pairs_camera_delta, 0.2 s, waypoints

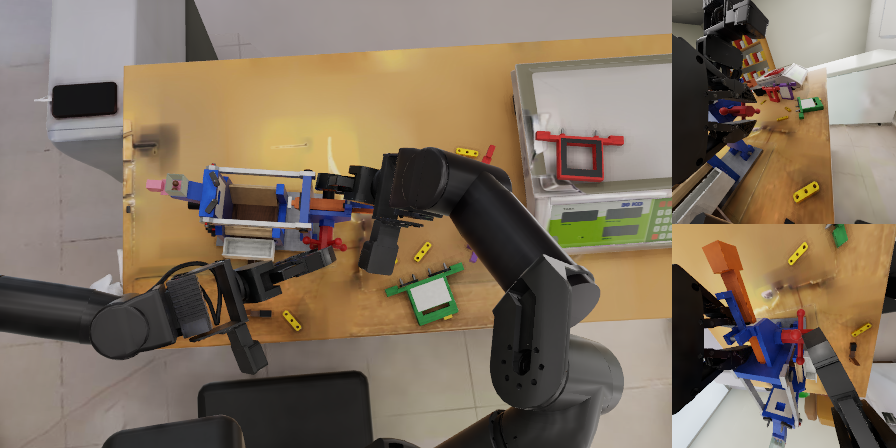R -10 -68 1021, -50 -10 86, -84 -17 -51, 30. L -24 54 998, 76 -27 59, -58 12 80, 34. Camera 1113, 0 -21 -98

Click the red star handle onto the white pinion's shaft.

R: position x=+2 y=-3 z=+0 rotation rx=+0.4 ry=+0.2 rz=+0.2 grip=+1 | L: position x=-1 y=-1 z=+0 rotation rx=+0.1 ry=+0.0 rz=-0.1 grip=+1
